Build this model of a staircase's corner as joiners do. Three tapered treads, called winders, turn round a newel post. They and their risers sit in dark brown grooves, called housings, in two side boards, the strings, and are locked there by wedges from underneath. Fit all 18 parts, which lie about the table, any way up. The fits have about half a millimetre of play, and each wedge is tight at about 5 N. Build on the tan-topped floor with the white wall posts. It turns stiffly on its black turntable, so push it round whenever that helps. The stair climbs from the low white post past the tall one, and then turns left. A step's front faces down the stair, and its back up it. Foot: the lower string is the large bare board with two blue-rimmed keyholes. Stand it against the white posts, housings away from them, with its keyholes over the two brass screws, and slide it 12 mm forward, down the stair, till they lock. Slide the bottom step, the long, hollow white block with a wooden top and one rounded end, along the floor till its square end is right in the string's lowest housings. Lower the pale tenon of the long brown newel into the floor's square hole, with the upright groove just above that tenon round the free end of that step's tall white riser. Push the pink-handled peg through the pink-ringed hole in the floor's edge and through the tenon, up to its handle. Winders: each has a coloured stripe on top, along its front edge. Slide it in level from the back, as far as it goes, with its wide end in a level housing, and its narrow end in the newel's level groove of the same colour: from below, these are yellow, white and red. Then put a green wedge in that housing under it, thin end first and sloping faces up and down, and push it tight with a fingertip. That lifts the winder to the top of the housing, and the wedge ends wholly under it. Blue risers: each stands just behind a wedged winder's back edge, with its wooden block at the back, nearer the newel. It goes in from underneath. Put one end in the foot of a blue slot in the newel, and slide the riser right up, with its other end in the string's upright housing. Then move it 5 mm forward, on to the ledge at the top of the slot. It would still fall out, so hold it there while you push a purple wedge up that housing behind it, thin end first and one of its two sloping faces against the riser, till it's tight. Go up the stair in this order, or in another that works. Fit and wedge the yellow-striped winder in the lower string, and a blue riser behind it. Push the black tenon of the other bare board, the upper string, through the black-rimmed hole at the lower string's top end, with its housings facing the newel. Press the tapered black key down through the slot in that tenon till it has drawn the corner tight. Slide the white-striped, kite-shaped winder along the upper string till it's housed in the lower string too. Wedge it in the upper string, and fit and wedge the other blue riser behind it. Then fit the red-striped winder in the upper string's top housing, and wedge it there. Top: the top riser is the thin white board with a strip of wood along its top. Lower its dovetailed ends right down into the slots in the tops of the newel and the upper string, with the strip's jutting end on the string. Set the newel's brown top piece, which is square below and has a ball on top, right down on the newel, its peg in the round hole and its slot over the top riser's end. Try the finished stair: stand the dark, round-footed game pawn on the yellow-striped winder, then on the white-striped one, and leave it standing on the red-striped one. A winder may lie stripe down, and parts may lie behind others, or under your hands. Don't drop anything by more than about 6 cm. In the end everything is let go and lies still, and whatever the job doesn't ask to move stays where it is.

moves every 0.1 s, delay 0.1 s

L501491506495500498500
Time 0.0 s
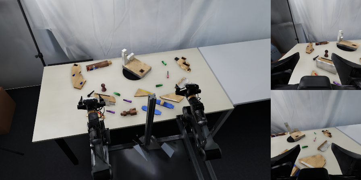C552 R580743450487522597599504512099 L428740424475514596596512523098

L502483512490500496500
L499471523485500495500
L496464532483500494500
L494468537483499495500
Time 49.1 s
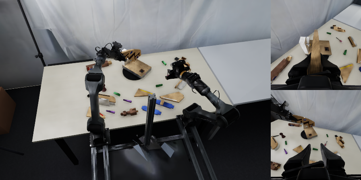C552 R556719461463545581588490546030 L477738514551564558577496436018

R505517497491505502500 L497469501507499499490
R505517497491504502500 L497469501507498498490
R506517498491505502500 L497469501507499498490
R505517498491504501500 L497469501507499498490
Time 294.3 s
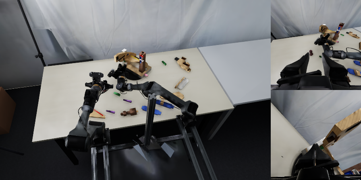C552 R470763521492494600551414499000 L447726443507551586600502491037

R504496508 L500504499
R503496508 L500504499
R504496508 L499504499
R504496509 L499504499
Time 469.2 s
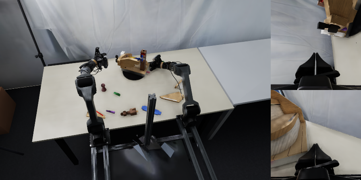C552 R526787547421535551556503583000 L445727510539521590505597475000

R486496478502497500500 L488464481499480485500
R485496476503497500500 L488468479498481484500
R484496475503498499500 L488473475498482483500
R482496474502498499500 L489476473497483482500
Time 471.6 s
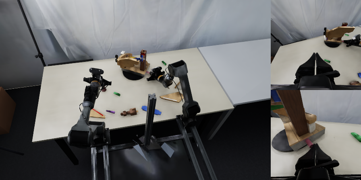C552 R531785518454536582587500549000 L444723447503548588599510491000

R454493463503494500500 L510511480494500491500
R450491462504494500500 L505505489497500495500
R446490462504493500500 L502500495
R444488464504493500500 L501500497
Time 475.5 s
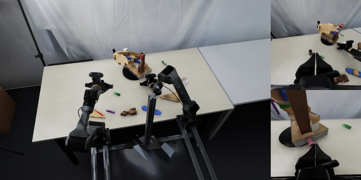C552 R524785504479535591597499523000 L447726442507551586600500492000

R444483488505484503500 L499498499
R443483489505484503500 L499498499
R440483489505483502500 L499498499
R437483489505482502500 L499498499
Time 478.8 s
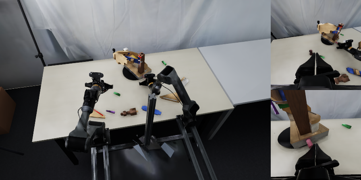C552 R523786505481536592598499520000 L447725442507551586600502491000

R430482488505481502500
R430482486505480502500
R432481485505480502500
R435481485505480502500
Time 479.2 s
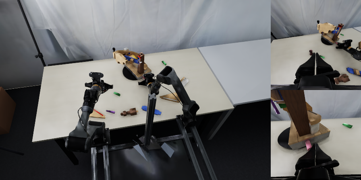C552 R520786505481536591598499521000 L447725442507551586600502491000

R439481487505481502500
R444481488506482502500
R449481489506484503500
R455483489505486503500
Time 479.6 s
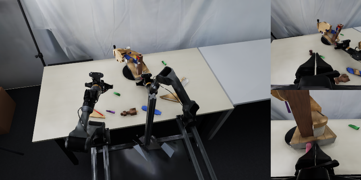C552 R515786504476536590597499526000 L447725442507551586600502491000

R457483490505486503500
R458482491505487503500
R458483491505487503500
R470487491503490502500
R483491492502493502500
R493495492501496501500
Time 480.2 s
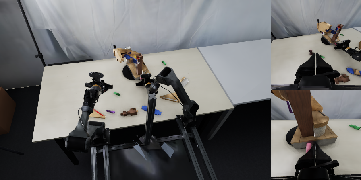C552 R515786504476536590596499526000 L447725442507551586600502491000

R501498493500498501500
R503499494500499501500
R505496491500500501500
R506493489
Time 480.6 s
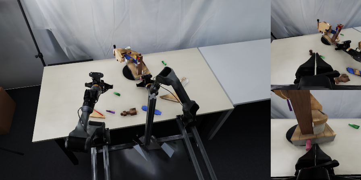C552 R517787502476537590596498527000 L447725442507551586600502491000

R505491488
R503491490
R502492492
R502492493501500502500
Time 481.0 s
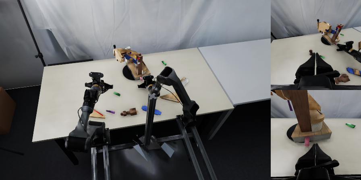C552 R519785499476537590596497527000 L447725442507551586600502491000

R503493493
R502493493501501501500
R502493493
R501493494
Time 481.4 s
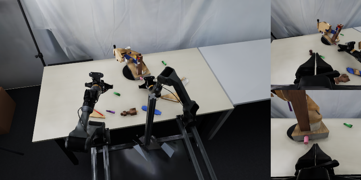C552 R521785497477537590597497526000 L447725442507551586600502491000

R500494497
R498494498
R497495499
R497495499
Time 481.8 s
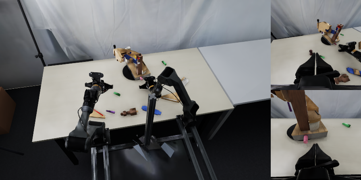C552 R522784496478537590597497525000 L447725442507551586600502491000

R497495499
R497495499
R497495499
R497495499
R497496499
R498498500
hold
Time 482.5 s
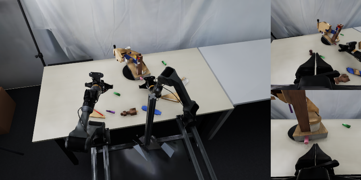C552 R521783496477536590597498525000 L447725442507551586600502491000

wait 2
R505499504499496500500
R512498507499492499500
R518497511498488498500
R519497512497484497500
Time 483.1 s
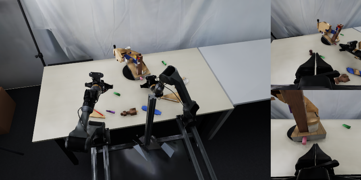C552 R524783497474537589596498529000 L447725442507551586600502491000

R519497512497482498500
R519499510496482497500
R518501509496482497500
R518501508496482496500
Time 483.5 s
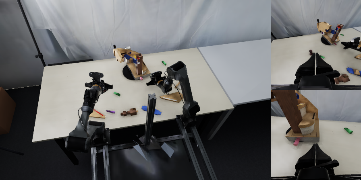C552 R533781503457540581588497547000 L447725442507551586600502491000

R518501508496482496500
R517499510496482497500
R511497516496482497500
R506497521496482497500
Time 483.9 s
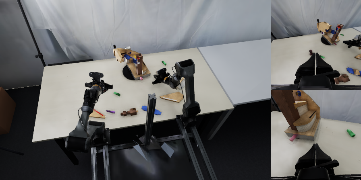C552 R539780506443544570577499563000 L447725442507551586600502491000

R500498526496482496500
R497501528496482495500
R492509527496486495500
R488515526496490495500
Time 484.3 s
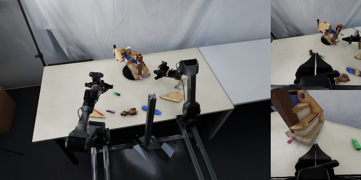C552 R537778516431546556563499578000 L447725442507551586600502491000

R483518520497495497500
R479518514498498497500
R479514504499498498500
R480509498499498499500
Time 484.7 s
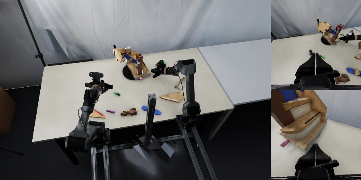C552 R532782520429549551559500581000 L447725442507551586600502491000

R480504492500496500500
R479501489501494501500
R473500482501490502500
R467500476501487503500
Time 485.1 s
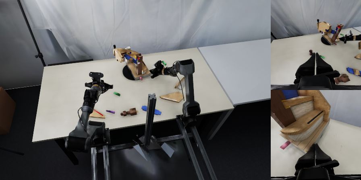C552 R529783520429549551559501581000 L447725442507551586600502491000

R465499474501486503500
R463499473501485504500
R463499473501486504500
R464499473501486504500
R462498470502487504500
R461497468502489504500
R459496465503492504500
R458495462504494503500
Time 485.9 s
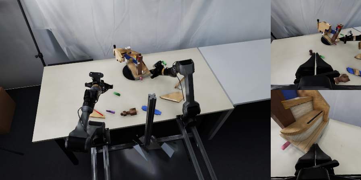C552 R529783519431548554562502578000 L447725442507551586600502491000

R456494460505495502500
R454492460505495501500
R453491462506495501500
R453490465506494501500
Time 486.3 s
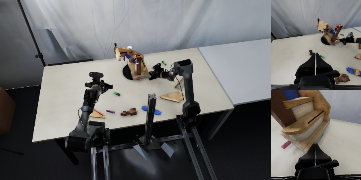C552 R527783513438548562571502570000 L447725442507551586600502491000

R453489468507493501500
R454488472507492501500
R455488474507491501500
R454487475507490501500
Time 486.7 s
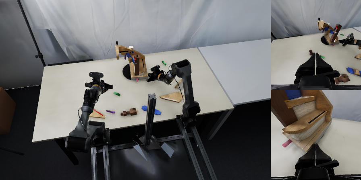C552 R526783510444548567577502564000 L447725442507551586600502491000

R454486475507490501500
R454486476507489501500
R456486479508488501500
R458486482508487501500
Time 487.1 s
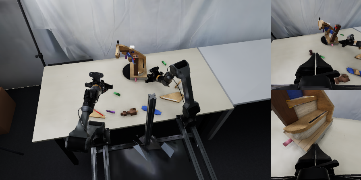C552 R524783508447548569580502560000 L447725442507551586600502491000

R459486484508486501500
R460486485507486501500
R460486485507485501500
R460486485507485501500
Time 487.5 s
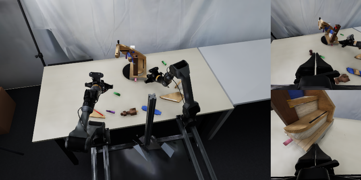C552 R524783507447548570580501560000 L447725442507551586600502491000

R460486485507485501500
R460486485507486501500
R458486481507486501500
R455486479507485501500
R454486477507485501500
R455486478508485501500
R455486479508485501500
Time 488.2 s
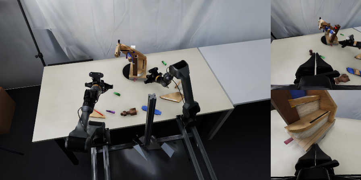C552 R522783505447549569580502560000 L447725442507551586600502491000

R455486479508486501500
R456486480508486501500
R457485481508487501500
R460485484507487502500
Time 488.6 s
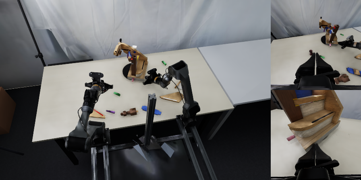C552 R519783503446549569579501561000 L447725442507551586600502491000

R463485486507487502500
R466485489507488502500
R467485490507489502500
R468485491507489502500
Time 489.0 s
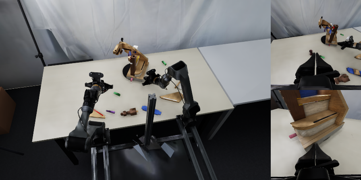C552 R518783502445549568578501563000 L447725442507551586600502491000

R468485491507489502500
R468485491507489502500
R468485491507489502500
R483491492504493501500
R496497493502497500500
R505501494500499499500
R512503497499501498500
R516500495
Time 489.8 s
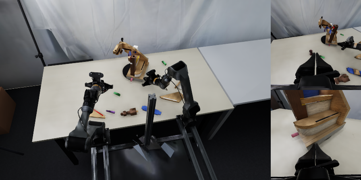C552 R518783499444549567577501563000 L447725442507551586600502491000

R517497494
R515495493
R510494494
R511492492501500500500
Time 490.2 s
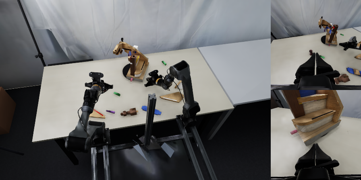C552 R523782497446550568578500562000 L447725442507551586600502491000

R513489490
R510492493
R505496497
R502499499
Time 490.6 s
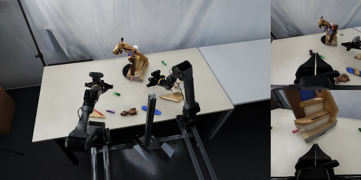C552 R526779495446550568579500562000 L447725442507551586600502491000

hold
hold
hold
hold
hold
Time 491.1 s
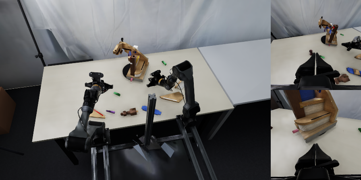C552 R527779495446549568578500562000 L447725442507551586600502491000

hold
hold
R506495500496504500540
R511490499492508500540
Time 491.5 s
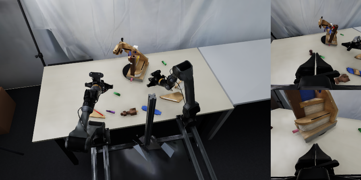C552 R527778495446549568578500562012 L447725442507551586600502491000

R519486496487513499540
R526485493483517499540
R529484489481519500540
R529485485480519501533
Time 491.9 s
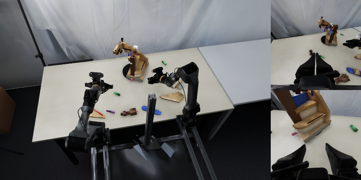C552 R533771493456559568587507550078 L447725442507551586600502491000

R530485481481519501517
R531484479482520501505
R532483477483520501500
R532483475484521502500
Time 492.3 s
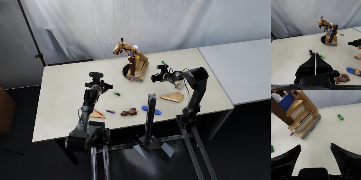C552 R543765486469571564595515528094 L447725442507551586600502491000

R522488482488516502500
R523488483490515501500
R525486480491515500500
R522488482492514500500
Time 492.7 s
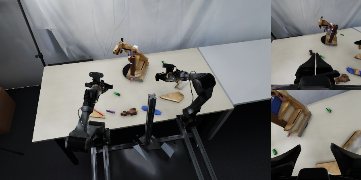C552 R550760480478577560597520511094 L447725442507551586600502491000

R522488478491515500500
R524487474490515500500
R520489476491513500500
R520490472490514501500
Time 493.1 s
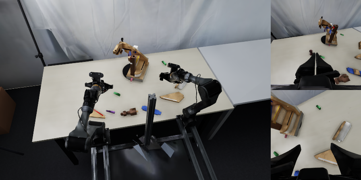C552 R559755471488582556598520491094 L447725442507551586600502491000

R520490469490515502500
R518490470490514503500
R518491468490514502500
R519491465490515502500
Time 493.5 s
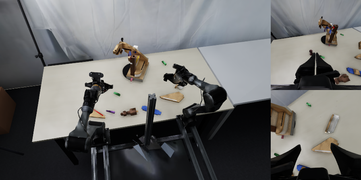C552 R566752462494587550595521475094 L447725442507551586600502491000

R518492466490515502500
R519494464489516502500
R520495462488517502500
R515496470491514502500
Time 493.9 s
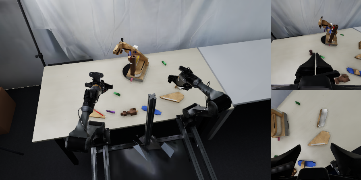C552 R572750453500590543589519459094 L447725442507551586600502491000

R511506487491516500500
R509514502491519499500
R509523514491521498500
R509529521491521497500
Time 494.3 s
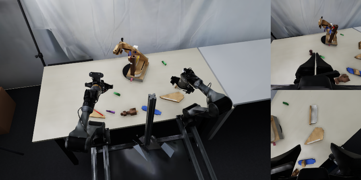C552 R576753449508594533577515438094 L447725442507551586600502491000

R506524520494515498500
R506526518495514498500
R508531518494515497500
R508530515494514497500
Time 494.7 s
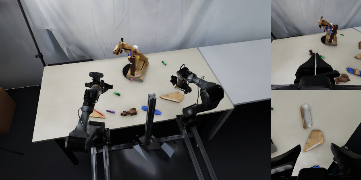C552 R578762456516596524565508425094 L447725442507551586600502491000

R508530511495512497500
R508527508495510497500
R507525505496508497500
R507522503496507498500
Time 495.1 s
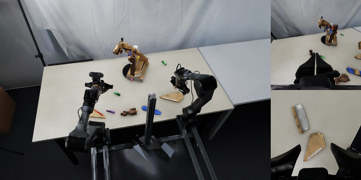C552 R580771460520596518556504417094 L447725442507551586600502491000

R506518502496505498500
R505515500497503498500
R504513499497502499500
R504512498497502499500
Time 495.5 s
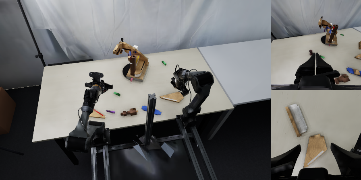C552 R581775461521596516552503415094 L447725442507551586600502491000

R504512498497501499500
R504512498497501498500
R505512498497501498500
R504509497498501498500
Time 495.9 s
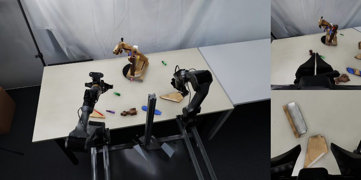C552 R582778461521596516552502415094 L447725442507551586600502491000

R503506497
R503504496
R502504496497500499500
R502504496497500499500
